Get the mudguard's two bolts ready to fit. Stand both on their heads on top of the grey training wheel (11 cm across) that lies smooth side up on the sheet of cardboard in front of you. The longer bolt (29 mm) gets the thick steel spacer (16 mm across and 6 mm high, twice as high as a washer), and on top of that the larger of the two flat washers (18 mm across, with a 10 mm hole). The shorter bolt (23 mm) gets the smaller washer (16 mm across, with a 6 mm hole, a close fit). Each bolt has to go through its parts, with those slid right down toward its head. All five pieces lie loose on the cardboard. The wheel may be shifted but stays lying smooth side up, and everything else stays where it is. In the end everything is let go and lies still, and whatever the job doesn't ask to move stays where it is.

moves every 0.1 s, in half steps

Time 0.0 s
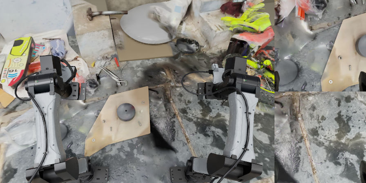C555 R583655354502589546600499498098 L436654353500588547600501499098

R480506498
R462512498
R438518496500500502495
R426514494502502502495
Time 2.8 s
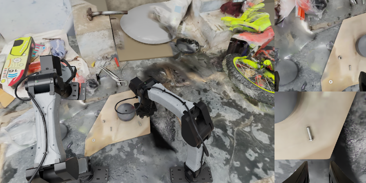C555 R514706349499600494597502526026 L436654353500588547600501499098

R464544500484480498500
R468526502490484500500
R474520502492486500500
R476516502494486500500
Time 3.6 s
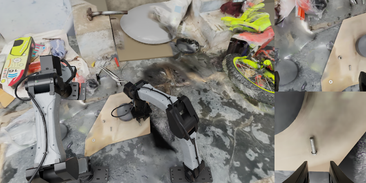C555 R511717349507598482594499535026 L436654353500588547600501499098

R482508504498490500500
R482510504498490500500
R484508504498492500500
R484504504500492502500
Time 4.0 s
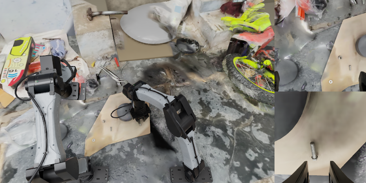C555 R511720349509598480593498537026 L436654353500588547600501499098

R484498504502494504500
R484494504502494504500
R484494504502494504500
R484494504502494504500
R484494504502494504500
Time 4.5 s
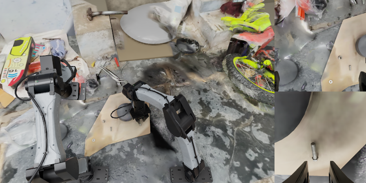C555 R511720349509598480593499537026 L436654353500588547600501499098

R486496504
R490498502
R496500502
hold
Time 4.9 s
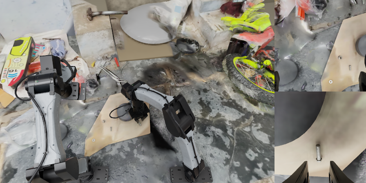C555 R509719349509598482592499540026 L436654353500588547600501499098

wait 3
R500512500500496500500
R498526502500490500500
R498530500500492500500
R500532496498494498500
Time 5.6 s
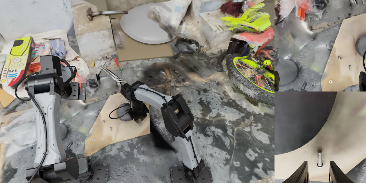C555 R508721350509598482591500542026 L436654353500588547600501499098

R506526492
R508526492
R508524490
R510524490
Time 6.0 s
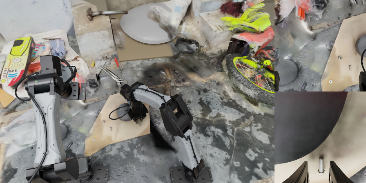C555 R508723351508598482590500543026 L436654353500588547600501499098

R510522488
R510520488
R510520488
R510520490
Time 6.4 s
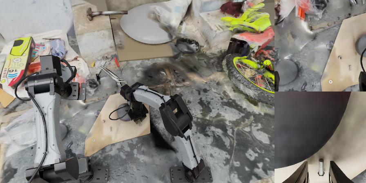C555 R508724350508598482590500543026 L436654353500588547600501499098

R510518490
R510516490
R510516490
R510516490
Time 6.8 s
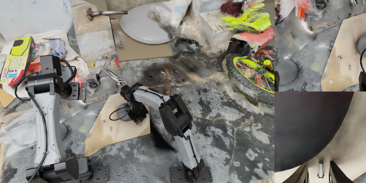C555 R508725350509598481590500543026 L436654353500588547600501499098

R508512492
R506508492498500498495
R506508492498500498495
R506508492498500498492
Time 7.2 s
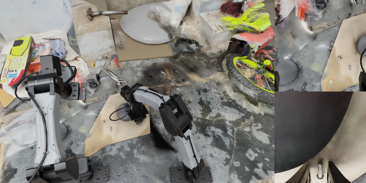C555 R508725350509598482590500543023 L436654353500588547600501499098

R506508492498500498492
R506508492498500498492
R506508492498500498493
R506508492496500498494
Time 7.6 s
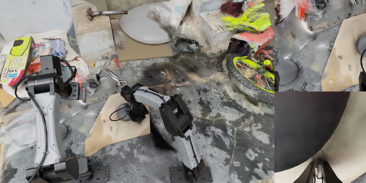C555 R508725350509598482590500543010 L436654353500588547600501499098

R506508492496500498495
R504508494496500498495
R504508494496500498495
R504508494496500498495
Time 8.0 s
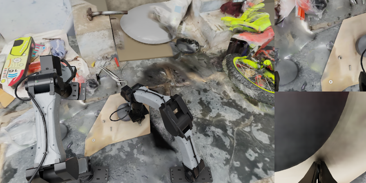C555 R508725350509598482590499544005 L436654353500588547600501499098

R504508494
R504508494
R502488496498500498506
R500466496
R488448506512504502500
R470430522530508508500
R458422534548512514500
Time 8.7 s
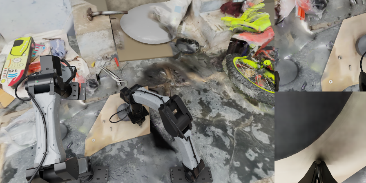C555 R508724348512598482590497544005 L436654353500588547600501499098

R458412542558516518500
R468414538560518516500
R478424534560522514500
R482434530558522512500
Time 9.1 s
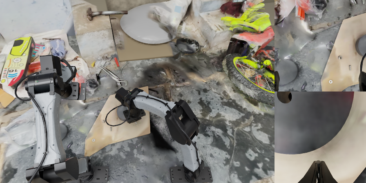C555 R502718351504600508592493539005 L436654353500588547600501499098

R486434528558524512500
R486434530560524514500
R488432530560526514500
R490432530560526514500
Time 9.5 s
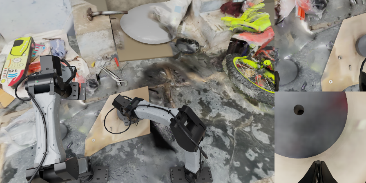C555 R499717352502596529594488532005 L436654353500588547600501499098

R490432532560526516500
R490432532562526516500
R492432530562526516500
R492432530562526518500
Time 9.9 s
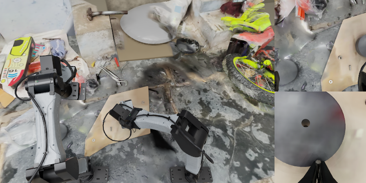C555 R496716354500583556597485521005 L436654353500588547600501499098

R494430530562526518500
R494432530562526520500
R496432528560526518500
R496436526560526518500
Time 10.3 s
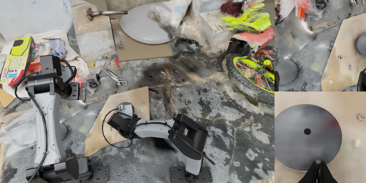C555 R494714355500565576599488511005 L436654353500588547600501499098

R496440526560526518500
R500454522558526514500
R506464520556526510500
R508468516554526508500
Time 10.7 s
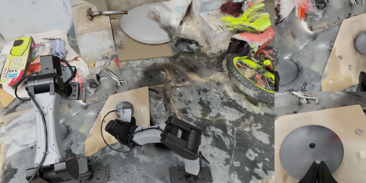C555 R490712358501542591600497501005 L436654353500588547600501499098

R510472512550524506500
R512478508542522500500
R514484506534518496500
R514482506522514494500
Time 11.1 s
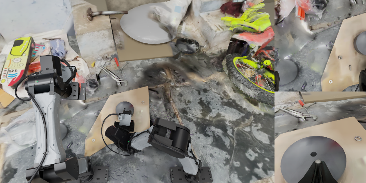C555 R490712359505522597600503494005 L436654353500588547600501499098

R514482504512512492500
R512482504506510492500
R508482504506508498500
R506482506504506500500
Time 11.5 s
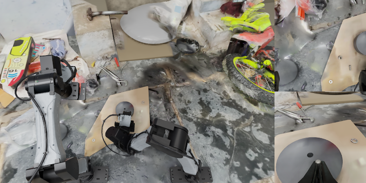C555 R491712359508520598600499492005 L436654353500588547600501499098

R506482506504506500500
R504482504504506502500
R502482506504504504500
R498482506504504506500
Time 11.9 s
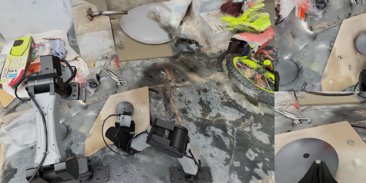C555 R492711359510519598599497490005 L436654353500588547600501499098

R496484504502502506500
R494486504502500506500
R492486504502500506500
R492486504502500506500
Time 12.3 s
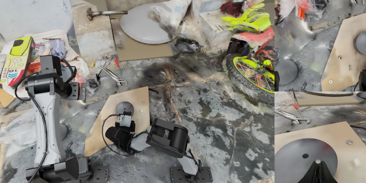C555 R492711359511519598599497490005 L436654353500588547600501499098

R492486504502500506500
R494490502
R496492500
R496492500
R498494500
R500494500
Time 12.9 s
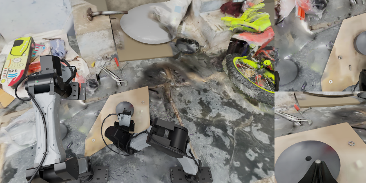C555 R491710359511518598599498490005 L436654353500588547600501499098

R500496500
hold
hold
hold
R494500510
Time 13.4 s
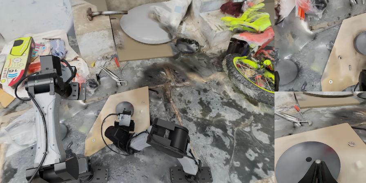C555 R491710359510518598599499490005 L436654353500588547600501499098

R488500518
R484502522
R490512520
R494528512496496492500
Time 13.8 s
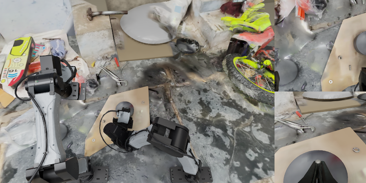C555 R489706362511516598599505488005 L436654353500588547600501499098

R496542506494496490500
R496550502494496488500
R498554502492496486500
R498550502494496488500
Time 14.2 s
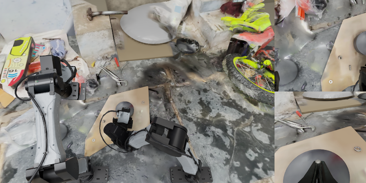C555 R489707362511516598599505488005 L436654353500588547600501499098

R498546502494496488500
R498546500494496488500
R500542500492496488500
R500540500492496488500
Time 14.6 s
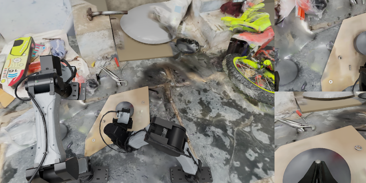C555 R489708362511516598599505488005 L436654353500588547600501499098

R500538500494496488514
R498536500494496490500
R500530500494496492496
R500518502496498494492
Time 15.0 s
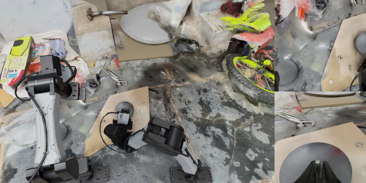C555 R489712362510518598599502490009 L436654353500588547600501499098

R502510500
R502508500
R500504500
hold
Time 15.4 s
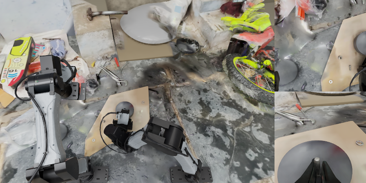C555 R489713362510518598599500490009 L436654353500588547600501499098

hold
hold
hold
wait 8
R502500500500500500511
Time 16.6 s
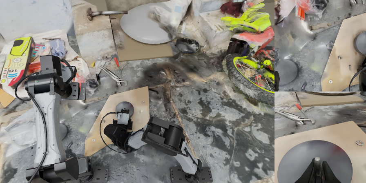C555 R489713362510518598599500490012 L436654353500588547600501499098

R502500500500500500511
R502500500500500500506
hold
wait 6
R500484498
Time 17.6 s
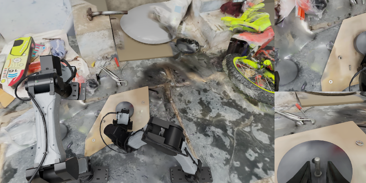C555 R489713362510518598599499490021 L436654353500588547600501499098

R500470498
R482460478492496502500
R462446458484492506500
R442450442480490520500
